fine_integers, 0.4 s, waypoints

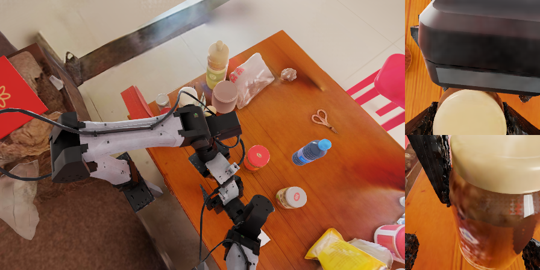R 237 58 77, 1 93 -36, 100 -2 -3, 86. L 253 76 131, 3 -43 -90, -100 -7 1, 49. Camera 152 -1 796, 19 27 -94, 82 -57 0
23699,5811,7658,-15040,-14456,-9925,8598,25306,7550,13057,20531,-19058,4558,4893

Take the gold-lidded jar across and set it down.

24772,7015,8258,-15084,-14277,-10234,8620,25200,7520,13852,20449,-19149,4710,2884
